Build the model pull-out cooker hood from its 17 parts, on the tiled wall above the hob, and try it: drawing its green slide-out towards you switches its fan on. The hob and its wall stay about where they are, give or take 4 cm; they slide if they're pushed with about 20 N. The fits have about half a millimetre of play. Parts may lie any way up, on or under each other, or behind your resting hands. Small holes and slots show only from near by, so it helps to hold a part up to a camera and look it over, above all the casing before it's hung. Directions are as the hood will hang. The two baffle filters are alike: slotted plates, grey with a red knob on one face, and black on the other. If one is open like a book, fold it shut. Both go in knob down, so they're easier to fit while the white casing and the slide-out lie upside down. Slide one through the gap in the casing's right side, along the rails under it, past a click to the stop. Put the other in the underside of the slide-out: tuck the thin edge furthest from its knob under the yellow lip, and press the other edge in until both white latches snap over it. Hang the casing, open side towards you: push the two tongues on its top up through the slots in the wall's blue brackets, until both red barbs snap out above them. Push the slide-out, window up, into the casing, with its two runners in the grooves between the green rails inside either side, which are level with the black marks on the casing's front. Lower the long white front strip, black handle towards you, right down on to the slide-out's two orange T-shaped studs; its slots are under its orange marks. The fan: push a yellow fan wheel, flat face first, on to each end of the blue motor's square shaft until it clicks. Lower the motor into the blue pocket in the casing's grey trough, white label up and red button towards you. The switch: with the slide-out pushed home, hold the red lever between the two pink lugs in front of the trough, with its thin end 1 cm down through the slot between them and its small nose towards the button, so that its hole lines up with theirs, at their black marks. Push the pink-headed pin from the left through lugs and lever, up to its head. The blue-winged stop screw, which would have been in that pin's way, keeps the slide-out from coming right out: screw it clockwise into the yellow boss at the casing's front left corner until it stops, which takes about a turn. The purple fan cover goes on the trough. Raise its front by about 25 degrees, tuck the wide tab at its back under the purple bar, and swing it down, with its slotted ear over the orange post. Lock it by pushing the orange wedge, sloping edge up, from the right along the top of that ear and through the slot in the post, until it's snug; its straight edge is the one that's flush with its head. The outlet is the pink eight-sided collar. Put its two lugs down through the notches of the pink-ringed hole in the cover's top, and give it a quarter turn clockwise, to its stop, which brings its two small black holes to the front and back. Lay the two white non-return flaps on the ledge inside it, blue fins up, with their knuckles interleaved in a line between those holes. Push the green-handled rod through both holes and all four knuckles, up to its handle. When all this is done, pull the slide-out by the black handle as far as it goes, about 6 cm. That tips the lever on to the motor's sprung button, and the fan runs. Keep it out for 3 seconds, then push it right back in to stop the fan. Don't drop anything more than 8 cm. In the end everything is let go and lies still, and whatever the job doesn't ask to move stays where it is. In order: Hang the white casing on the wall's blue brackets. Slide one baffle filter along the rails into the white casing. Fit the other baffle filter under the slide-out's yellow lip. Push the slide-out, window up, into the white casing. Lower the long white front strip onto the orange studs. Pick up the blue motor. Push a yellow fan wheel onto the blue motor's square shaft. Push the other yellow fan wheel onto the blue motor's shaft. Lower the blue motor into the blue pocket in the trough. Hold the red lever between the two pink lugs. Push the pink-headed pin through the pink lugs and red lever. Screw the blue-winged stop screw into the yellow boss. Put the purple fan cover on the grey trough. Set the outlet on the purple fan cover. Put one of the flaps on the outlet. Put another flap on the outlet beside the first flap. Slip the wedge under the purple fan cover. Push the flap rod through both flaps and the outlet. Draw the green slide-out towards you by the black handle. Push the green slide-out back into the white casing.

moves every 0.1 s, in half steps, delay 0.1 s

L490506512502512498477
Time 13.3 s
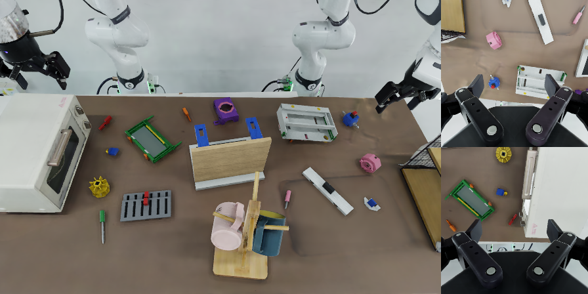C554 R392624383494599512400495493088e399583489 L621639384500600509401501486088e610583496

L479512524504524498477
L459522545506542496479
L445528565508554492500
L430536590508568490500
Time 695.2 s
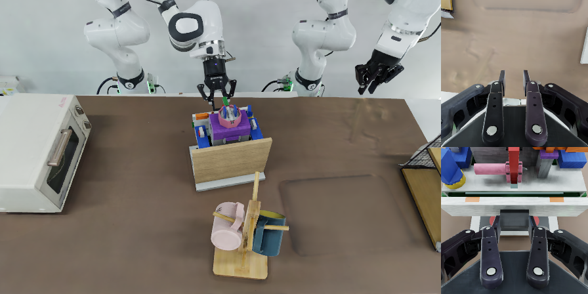C554 R503679418515571431402501480040e410583524 L614645410500600500401500487028e616583530

R500500510
R498500518
R495500524
R493500530
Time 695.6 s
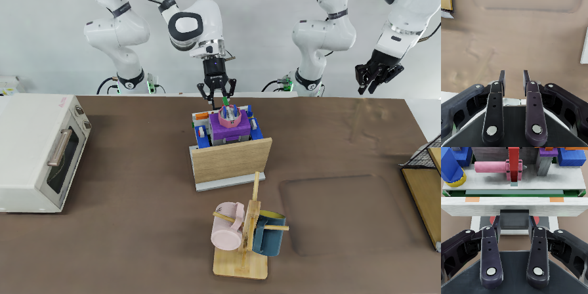C554 R502679420515571432402501480040e409583526 L614645410500600500401500487028e616583530

R493500534
R493500536
R491500536
R491502534
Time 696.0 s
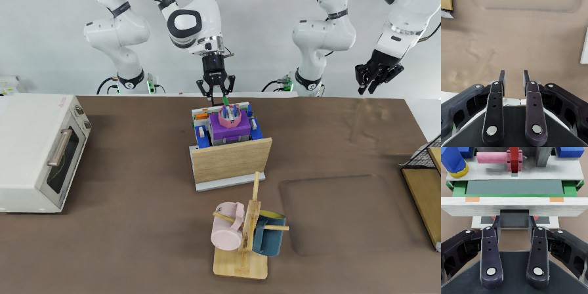C554 R502679424515571432402502479040e408584529 L614645410500600500401500487028e616583530

R491502534
R491502534
R491502534
R493502530
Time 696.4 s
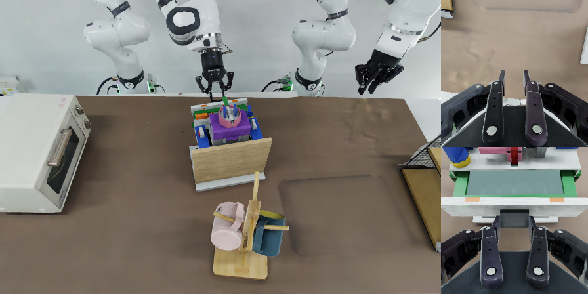C554 R501679429516571432402502479040e405585533 L614645410500600500401500487028e616583530

R493502526
R493502522
R496504520
R496504520
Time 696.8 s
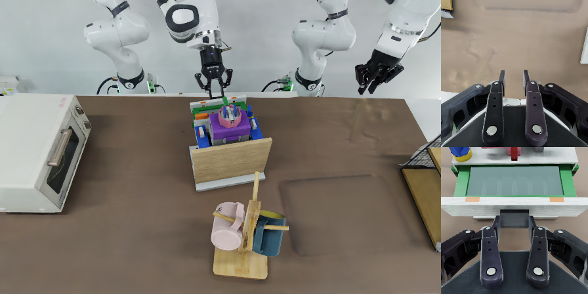C554 R500679432516571431402502479040e403586536 L614645410500600500401500487028e616583530

R495504522
R496506518
R498506516
R498510516
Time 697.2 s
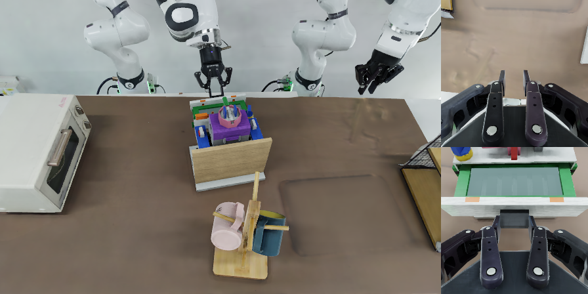C554 R500678433516571431402502479040e402586537 L614645410500600500401500487028e616583530

R498510516
R498510516
R498510516
R498510516
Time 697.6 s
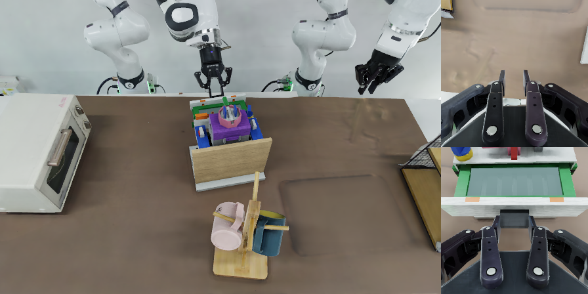C554 R500678433516571431402502479040e402586537 L614645410500600500401500487028e616583530

R498510516
R498510516
R498510516
R498510516
